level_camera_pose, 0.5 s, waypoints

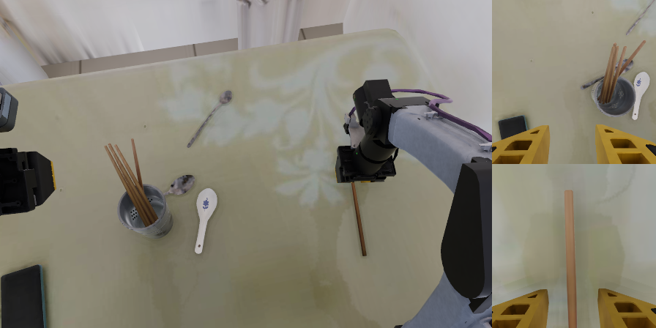R 231 686 271, 0 100 -1, 100 0 2, 30. L -271 395 156, -3 89 45, 99 -2 11, 28. Camera 698, 0 92 40, 100 0 0
R558671318500600499600500502030 L432599289497589545599498511028

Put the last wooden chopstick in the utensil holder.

R557668318499600499600501503000
